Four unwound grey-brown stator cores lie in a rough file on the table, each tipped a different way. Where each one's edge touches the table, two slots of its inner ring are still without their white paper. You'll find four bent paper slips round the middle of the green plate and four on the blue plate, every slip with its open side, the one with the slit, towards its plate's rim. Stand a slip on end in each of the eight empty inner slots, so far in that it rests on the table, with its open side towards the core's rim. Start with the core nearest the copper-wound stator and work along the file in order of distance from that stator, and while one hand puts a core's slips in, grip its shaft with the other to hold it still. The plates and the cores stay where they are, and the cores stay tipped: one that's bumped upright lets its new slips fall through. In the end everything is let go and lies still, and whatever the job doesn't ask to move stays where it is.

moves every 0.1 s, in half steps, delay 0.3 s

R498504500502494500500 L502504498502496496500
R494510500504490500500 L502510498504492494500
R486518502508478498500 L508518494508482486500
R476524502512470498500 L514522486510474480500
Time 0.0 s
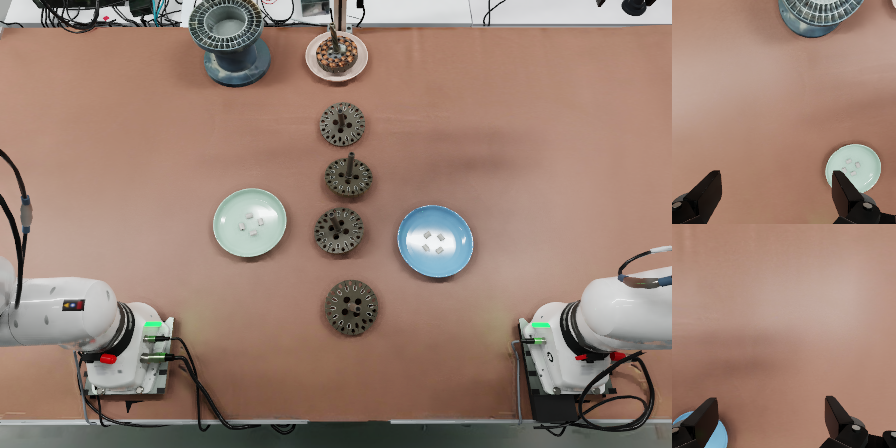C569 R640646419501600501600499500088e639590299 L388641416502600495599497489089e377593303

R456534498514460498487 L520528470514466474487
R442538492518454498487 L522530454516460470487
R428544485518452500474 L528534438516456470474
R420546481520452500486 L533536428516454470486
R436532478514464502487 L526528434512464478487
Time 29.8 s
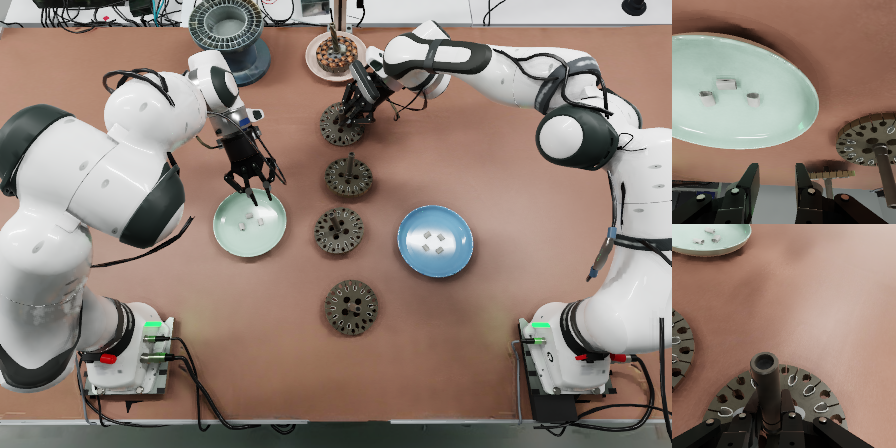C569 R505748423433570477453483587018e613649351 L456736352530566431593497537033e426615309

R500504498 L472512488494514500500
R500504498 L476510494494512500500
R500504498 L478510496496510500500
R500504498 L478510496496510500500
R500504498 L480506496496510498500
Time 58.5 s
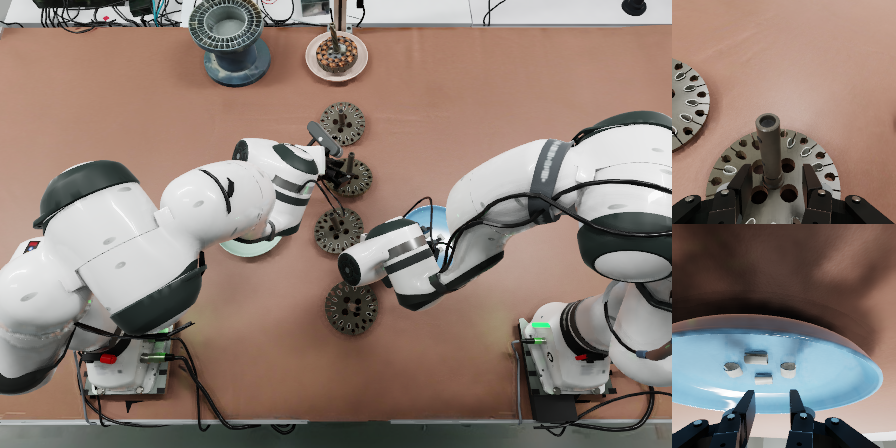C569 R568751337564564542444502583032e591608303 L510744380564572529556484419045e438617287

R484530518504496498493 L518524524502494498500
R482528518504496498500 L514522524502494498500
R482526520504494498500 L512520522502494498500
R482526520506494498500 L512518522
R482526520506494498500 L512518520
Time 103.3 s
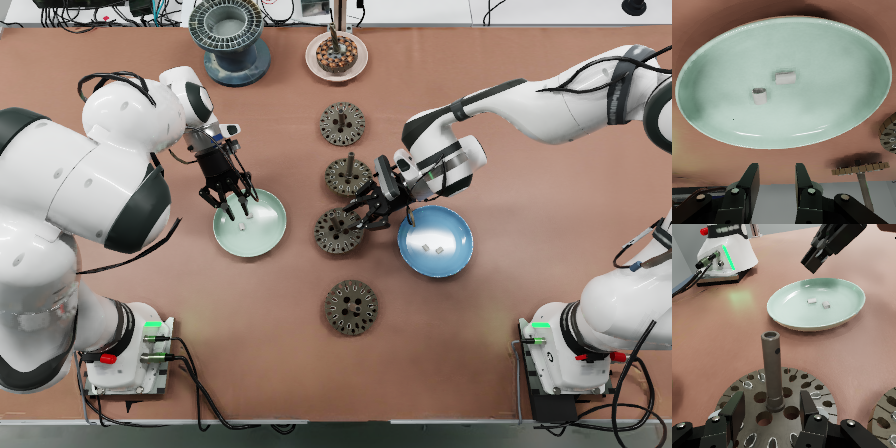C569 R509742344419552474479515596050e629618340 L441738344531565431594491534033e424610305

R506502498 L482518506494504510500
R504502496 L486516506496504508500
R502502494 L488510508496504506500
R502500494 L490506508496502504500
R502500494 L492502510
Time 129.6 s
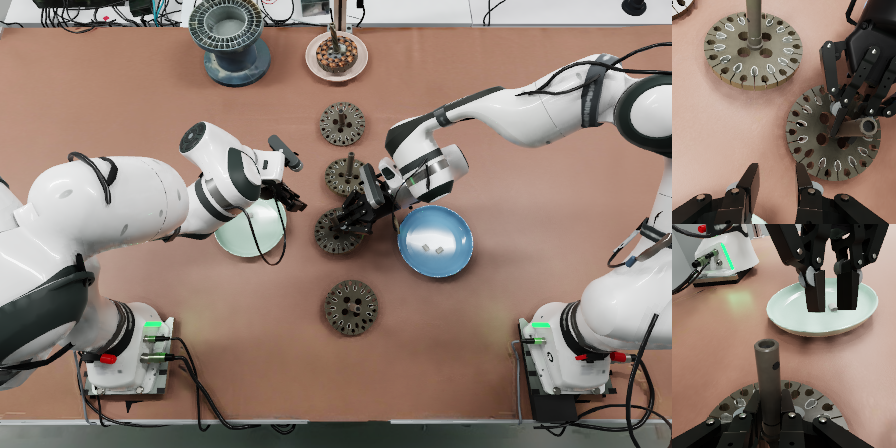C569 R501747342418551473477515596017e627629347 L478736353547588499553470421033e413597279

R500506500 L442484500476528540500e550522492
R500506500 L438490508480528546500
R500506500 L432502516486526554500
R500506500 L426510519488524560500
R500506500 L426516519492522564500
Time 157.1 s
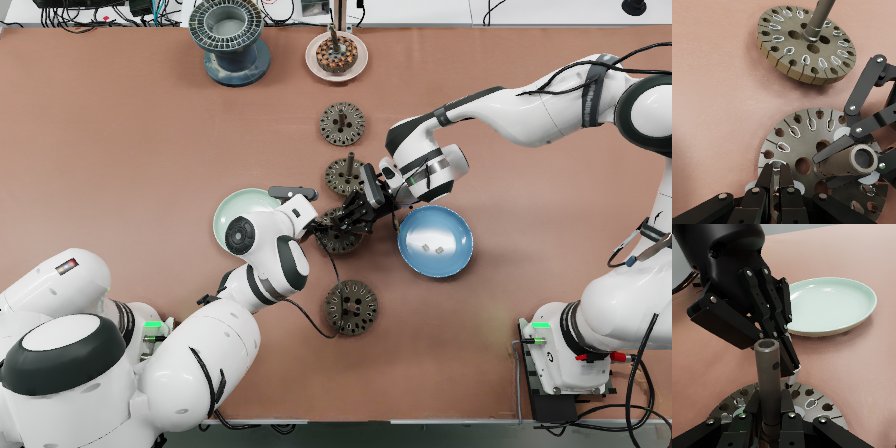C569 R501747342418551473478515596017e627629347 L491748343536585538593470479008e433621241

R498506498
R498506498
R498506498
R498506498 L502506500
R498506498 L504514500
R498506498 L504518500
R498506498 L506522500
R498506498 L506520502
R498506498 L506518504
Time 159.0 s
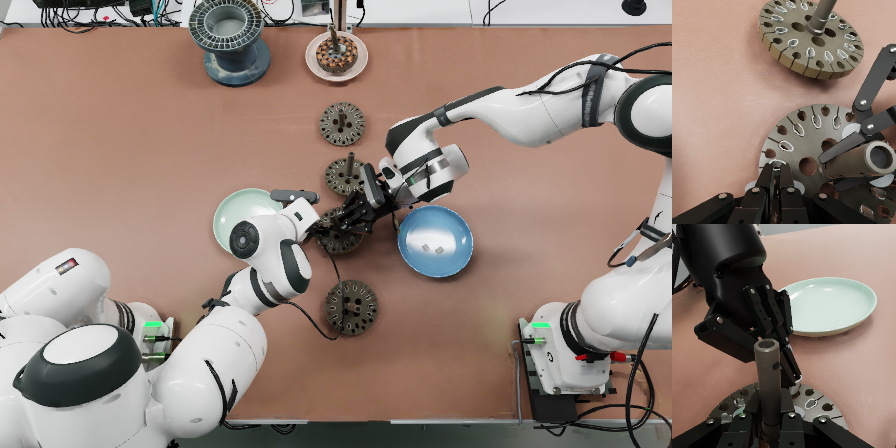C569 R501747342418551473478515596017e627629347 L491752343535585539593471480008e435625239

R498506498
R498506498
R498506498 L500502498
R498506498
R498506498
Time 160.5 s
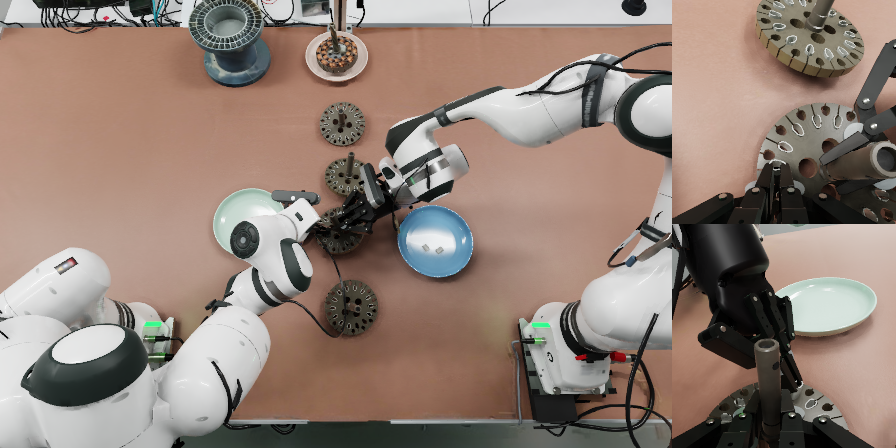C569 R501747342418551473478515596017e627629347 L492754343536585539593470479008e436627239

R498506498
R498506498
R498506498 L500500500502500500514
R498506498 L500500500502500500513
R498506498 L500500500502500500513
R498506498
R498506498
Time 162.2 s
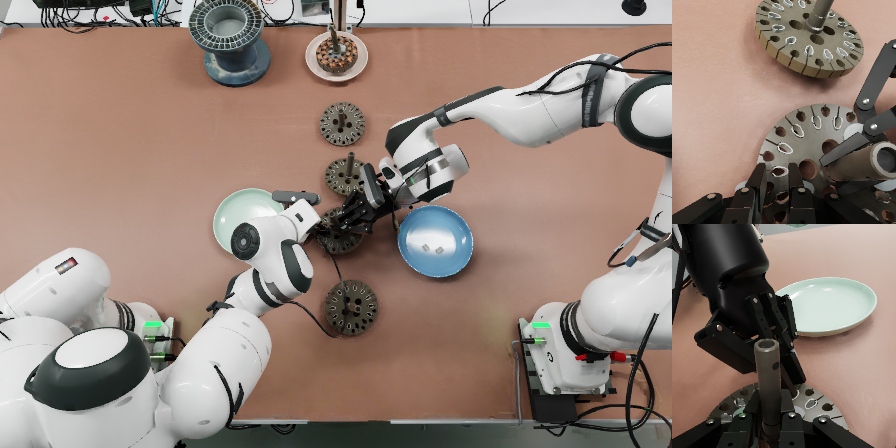C569 R501747342418551473478515596017e627629347 L492754343536584540593470478021e436628238

R498506498
R498506498
R498506498
R498506498
R498506498 L494488498
R498506498 L488474498
R498506498 L482460498
R498506498 L476444500
R498506498498502500514 L470432494
R498506498498502500512 L464424482
R498506498498502500524 L464426466492510502500
R496502496498500502517 L464430454488520502500
R504484502500500504520 L466442448488528504500
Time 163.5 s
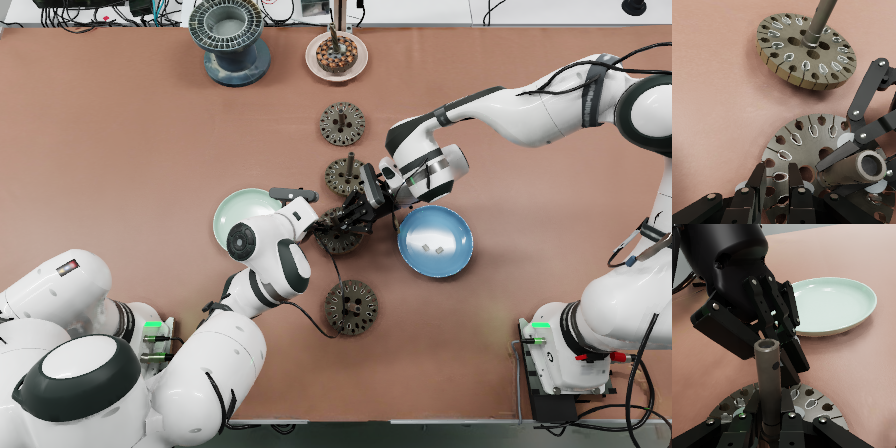C569 R501747342418551473478515596021e627629347 L491748345536583543593471477021e434626237

R516472512502500504509 L466452448490534504500e416404535
R530460520502500504508e538466486 L468460442492542504513e418414531
R542452518e544454478 L470466438492548504513
R548448508504490508500 L472472434494552504526
R552448498504484512500 L472480432496554504514
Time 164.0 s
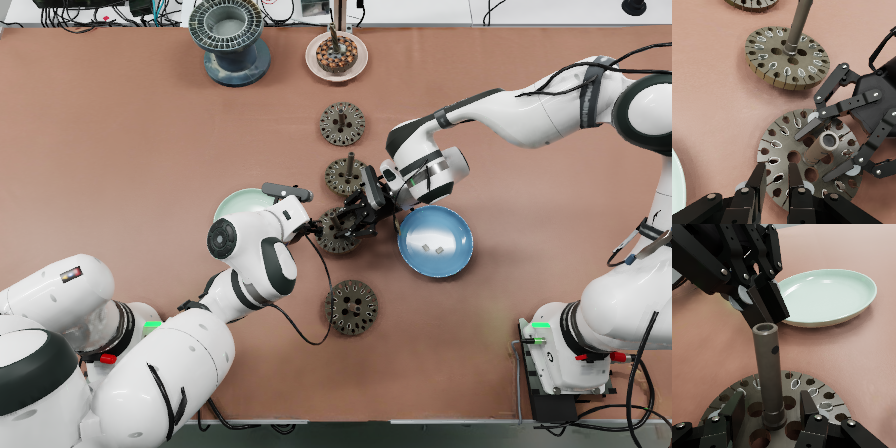C569 R503749342419552474479517596050e629631348 L489737339541583539590471466021e423615236

R556450490506474516500 L475488430498556504516
R558452486510466520500 L474494432498556502500
R564456482510460520500 L478500434500556500500
R568462480512456520500 L480504436502556498500
R570466476512454518486e524464478 L482508440504554496500
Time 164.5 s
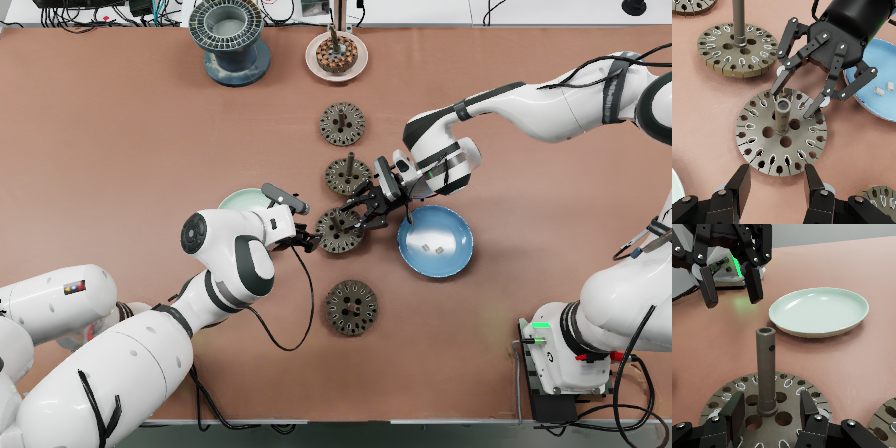C569 R508744346416544469471510595050e637630348 L488730329552581527575473439049e411608234

R570468476512454516486e520470482 L486510442506552494500
R568470478512452516482 L488512444508550492500
R564472482512452516495 L490514448510550492500
R562476484512450514500 L492516452512548490500
R560478486514448512500 L494518456516548488500
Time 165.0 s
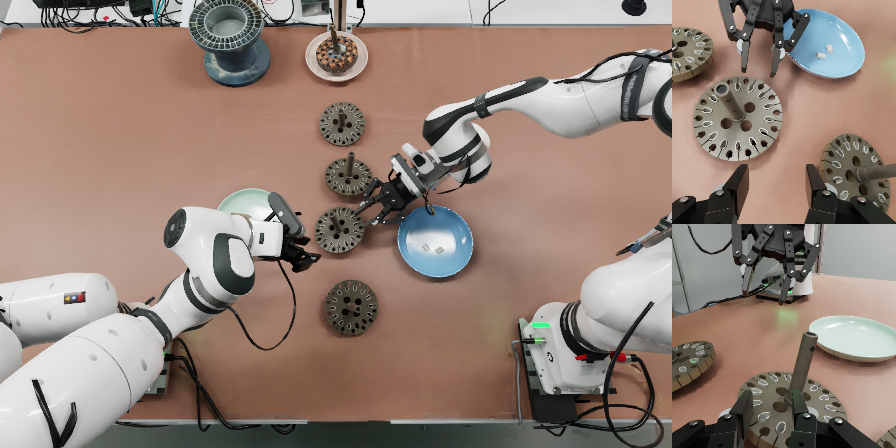C569 R519740343420533450446496584036e644629348 L489728318561578512548475416050e403605232

R560480484514448512500e494494498 L496520458518546486500
R558484484514446510500e490498500 L498522462520544484500
R556488482514446508500 L498526464522542484500
R556490482512446506500 L500532468522542484500
R554496482512446504500 L504536472524540484500e544528490
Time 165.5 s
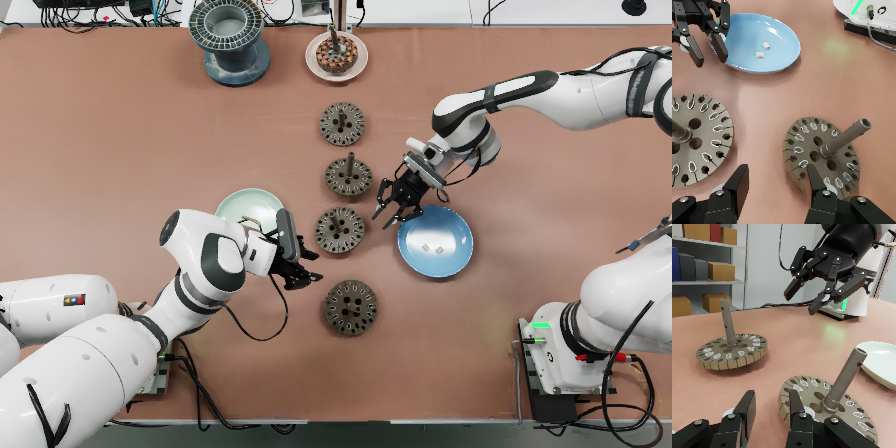C569 R530738340436531430424483562031e646630348 L493728307570571497516480403050e402605232

R554500482514446504500e476512508 L508538476524540482500
R552502482514444500500e474512508 L512540478524538480500
R552502484514446498500 L516542476524536480500
R550500484514446496500 L520542480522532480500
R548500484514446494500 L522540482522528482500
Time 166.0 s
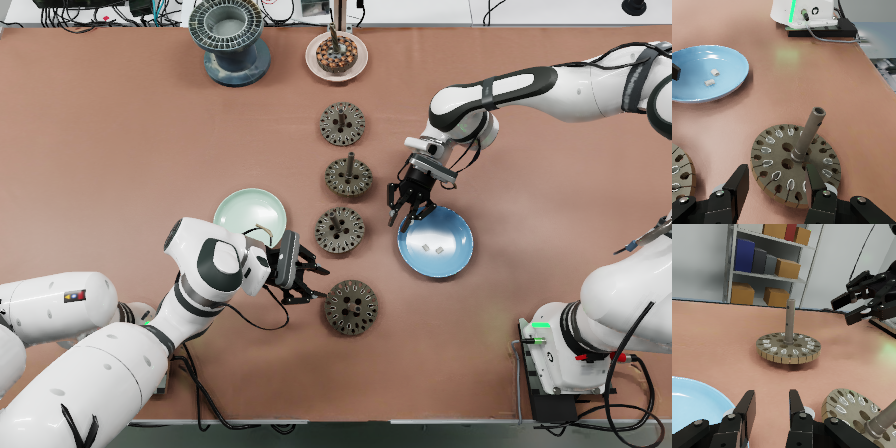C569 R542738336460536416409475532031e645631349 L497731298578562486486495401050e407609229

R548500484516446492500e460498500 L528538486518522486500
R550502486518446488500e460494498 L530538490516518488500
R548504488520448486500 L530536492510512494500
R548506488520450482500 L530534494506506498500e540526506
R546510490522452478500 L520526500e530514512
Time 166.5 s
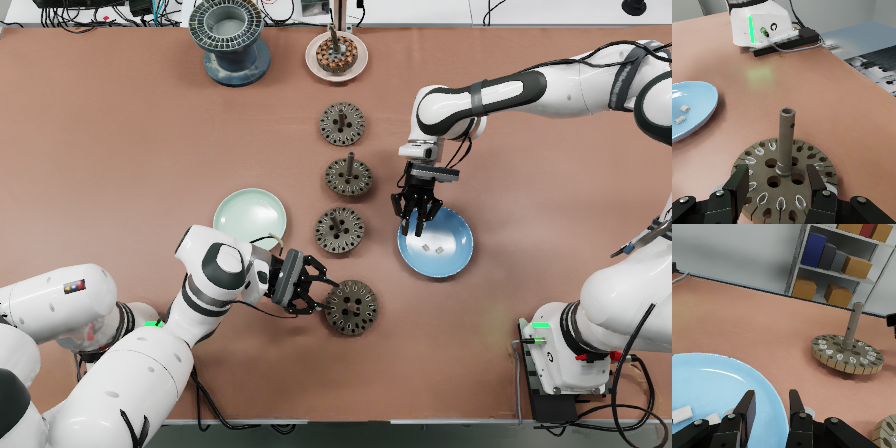C569 R551741333489546412403475498031e640633350 L502736292582553478467511406050e415615228

R544510492524452476500e448486490 L512518504
R540510496524458474500e448486488 L506512508
R536508498524462474500 L502508510
R526500502516476480500 L500508510
R522500504514480480500 L500508508
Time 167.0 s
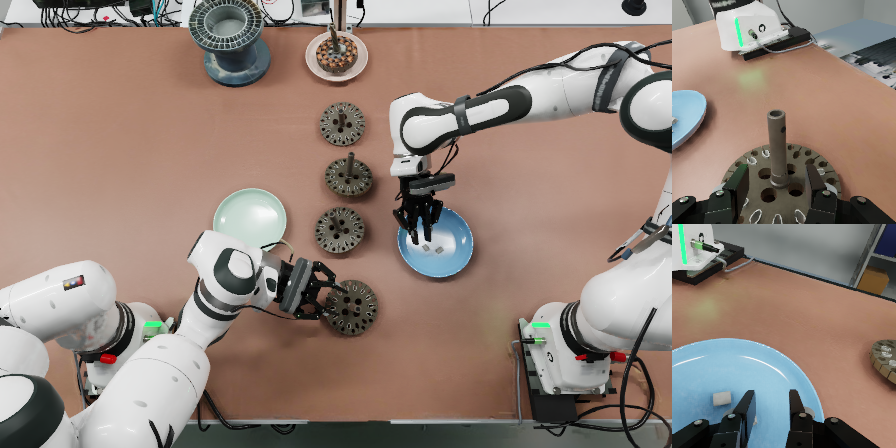C569 R559747330519557420407483466031e633633349 L506740290582552476463516408050e419620226

R522500508514484482500 L500508508
R522500510512486482500e474496494 L502504506
R520502508510490484500e480500496
R516502508506494486500
R512504506504496488500 L500498496
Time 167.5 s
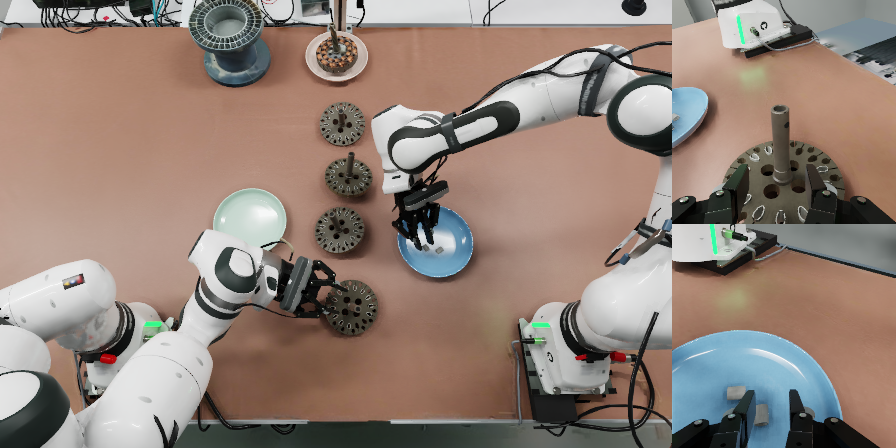C569 R561750329533563430413493452031e628633349 L506741291582552477464516408050e421620227

R512506506502498488500 L498498494
R510502506502498490500 L498498494
R508498506504498490500 L498498494
R508494506504498490500 L498498496
R506490506504498490500 L498498496
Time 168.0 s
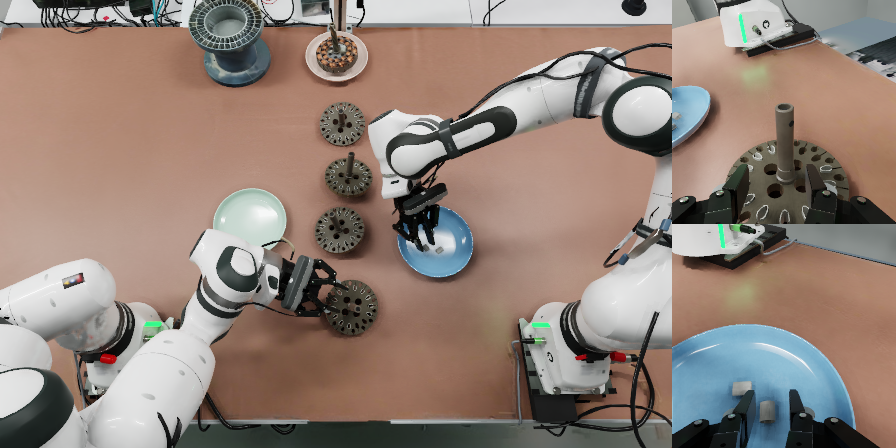C569 R562753329537563432414495449031e627634349 L507741292582552477464516408050e421620228

R506490508504498490500 L498498496
R506490508504498490500 L498498496
R508490506504498490500 L498498496
R508490506504498492500 L498498496
R506492504 L498498496
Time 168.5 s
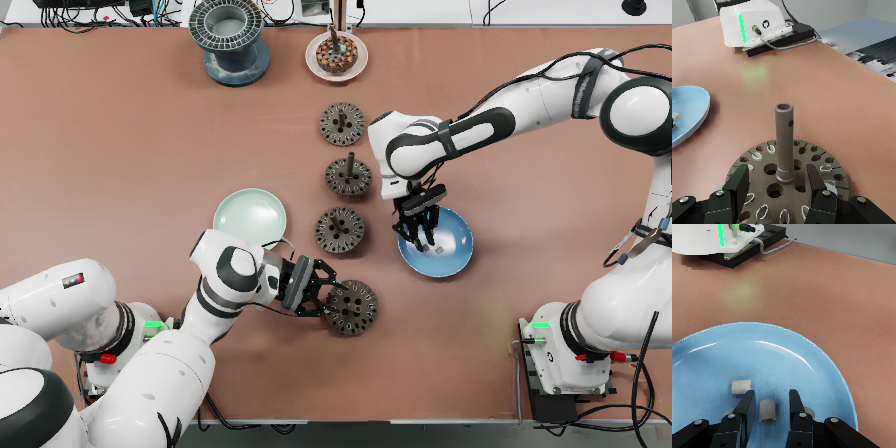C569 R562754329537563432414496449031e626635350 L507741292582552477464516408050e421620228

R508494504 L498498496
R508494504 L498498496
R508496504 L496498498
R506496502 L496500498
R504494502
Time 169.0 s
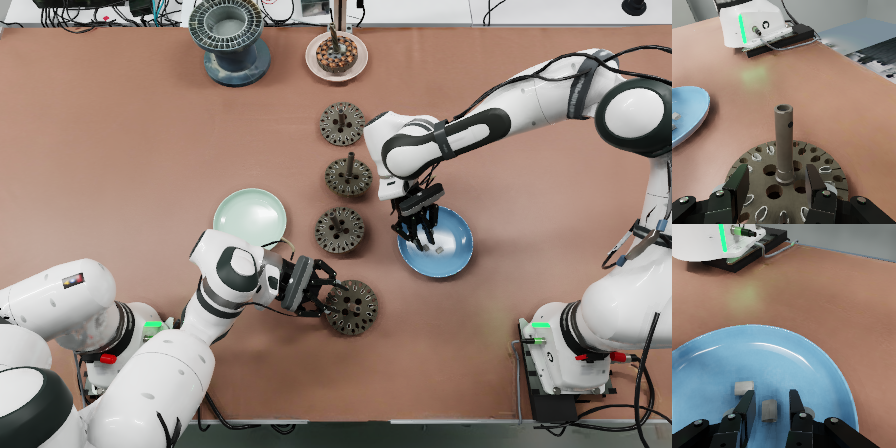C569 R563753330540562433414500449031e625635349 L507741291582552477464515408050e421620228

R504496500 L496500500
R504496498 L496500500
R502498494 L496500500
R502500492 L496500500
R502500492
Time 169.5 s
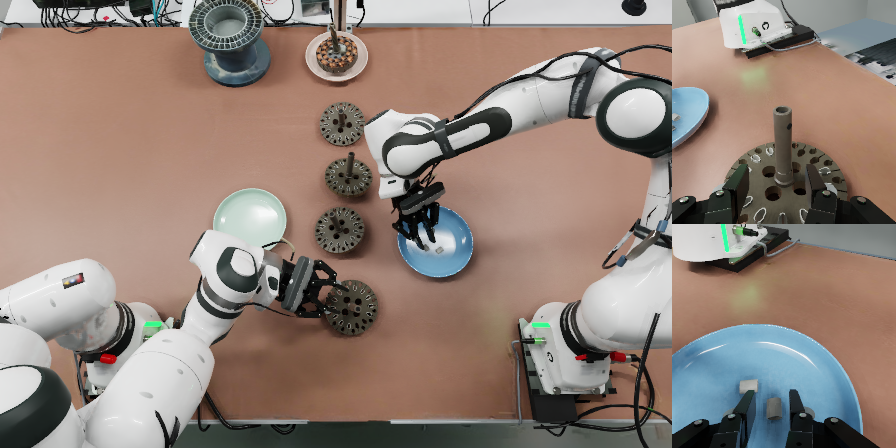C569 R563753331540563434414501449031e625634349 L507741291582552477464515408050e421619228

R500500494
hold
hold
hold
hold
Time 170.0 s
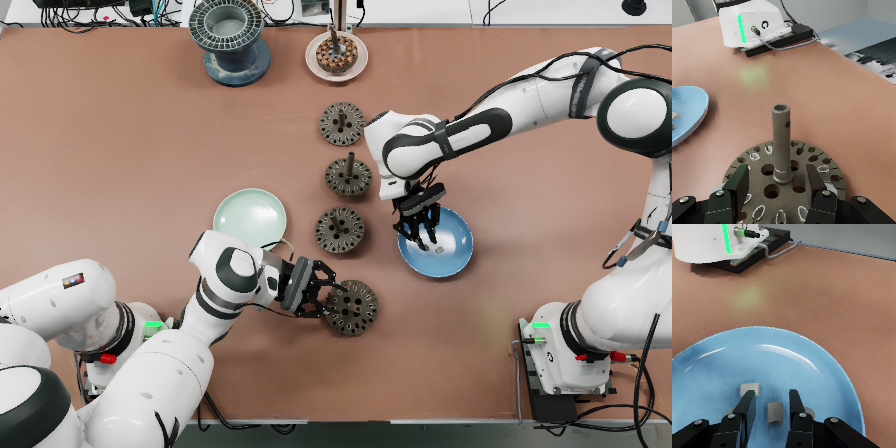C569 R564753330541563434414501448031e625634349 L506741291582552477464515408050e421619228

hold
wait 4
R500506500498496500500 L508508492
R500510500498490500500 L516518486500500496500
R500514500498490500500 L528524482
R500518500500492498500 L538526484
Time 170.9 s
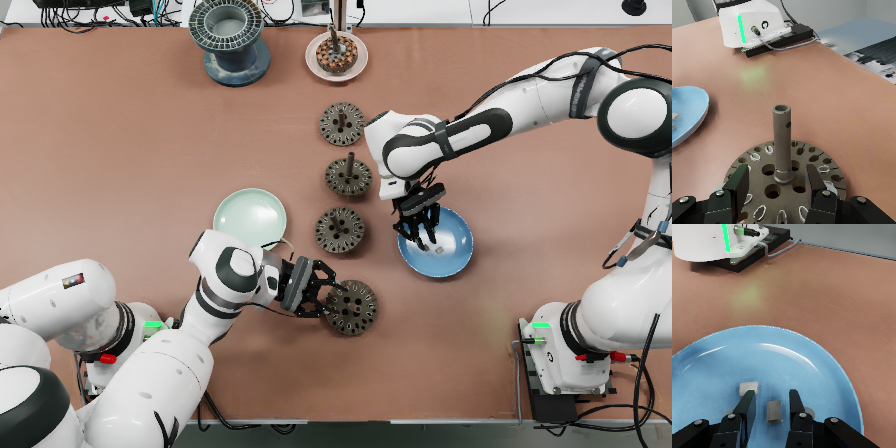C569 R563753330541563434415501448031e625634349 L506741291582552477464515408050e421619228

R502520502500494498500 L544522494
R502520506500494498493 L546520506502496496494
R502518508500496498493 L542522514502494496494e532526506
R500518508502496498493e502530514 L540524518504494498494e532526506
R500518508e504530514 L536524518504494498500
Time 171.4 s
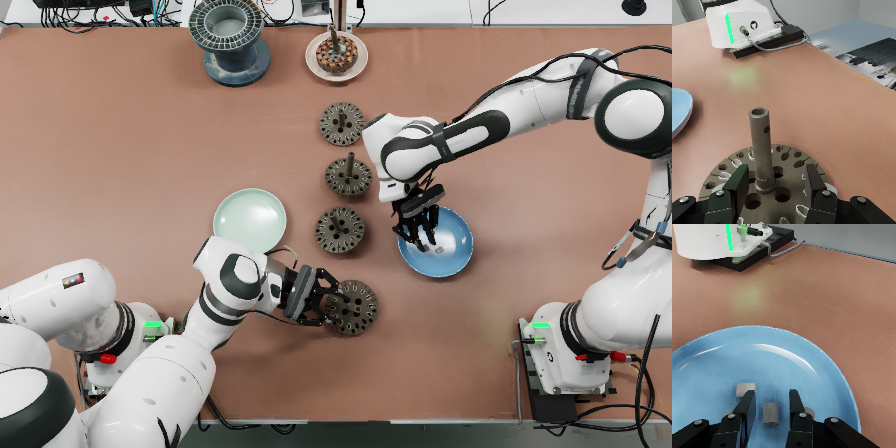C569 R563753329542563434416499446031e624634349 L508743286581552474462514409050e421620228

R498518506 L534522516504494498492
R496516502 L534522514502494496492
R494514498 L530522514502494496493
R492512498 L528522514502494498500
R492512498 L526520512504494498500
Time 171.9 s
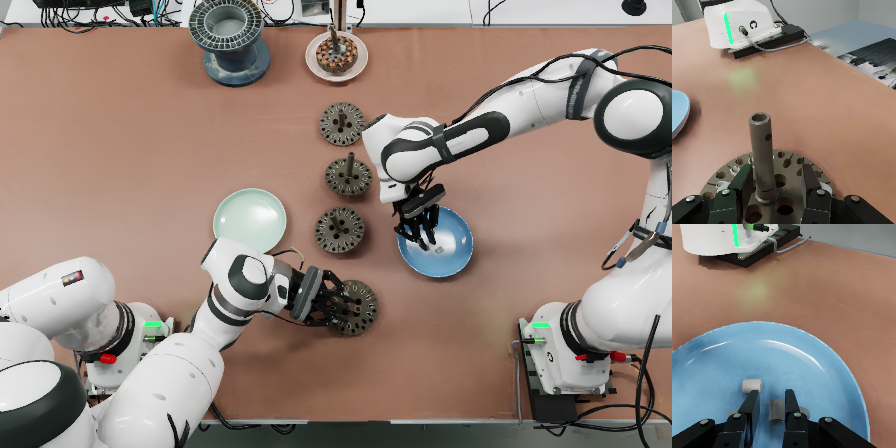C569 R564754330543564436417500444024e623634349 L511744286581552474461514409040e423621229

R492510500 L524518514504494498500
R492508500 L522518514504494498500e520520500
R496504502 L520518516504494498500e520520500
R498502504 L520518516502494498500
Re510512506 L518516514
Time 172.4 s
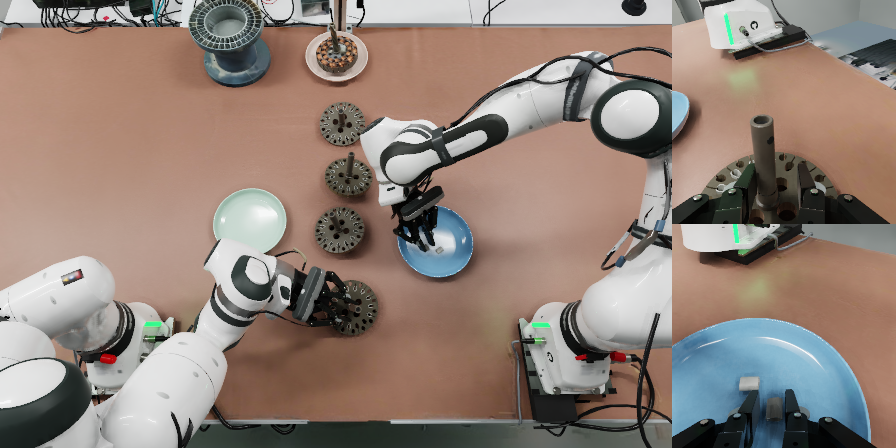C569 R564756330544564437418500443024e623636349 L513745285582551474462514409036e424621230

Re508508504 L514512512
R500502500 L508510510
L502508506
L500504502
hold
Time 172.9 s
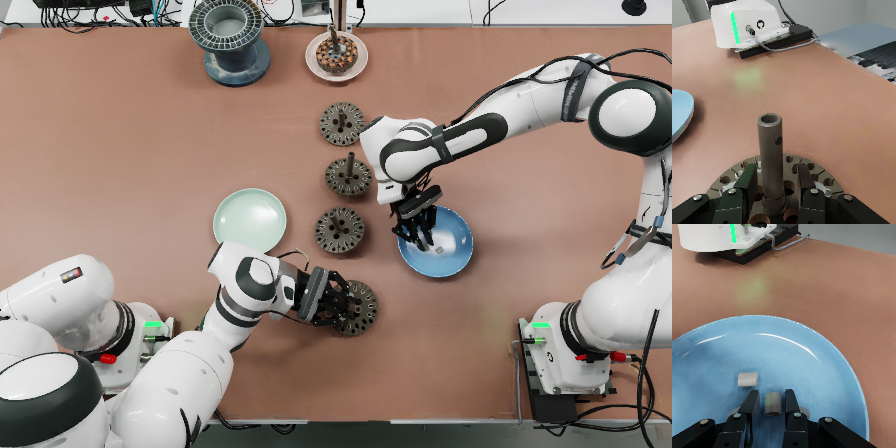C569 R563756331543563435417500444024e625639351 L515746287583550476464515408036e426622231

hold
L498496496
L498496494
L498496494
L498496494
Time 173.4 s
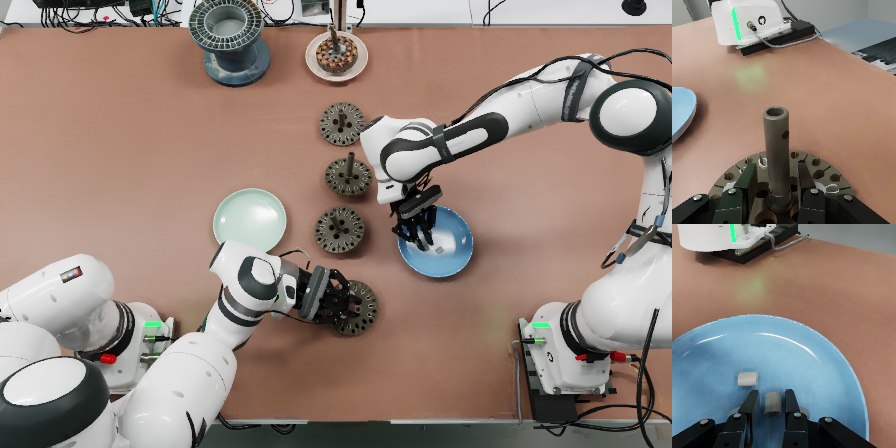C569 R563756331543563435417500444024e625640351 L515747288583551477464516408036e427623230

L498496496
L498496498
L498496500
L498496502
L498496502
L496498500
hold
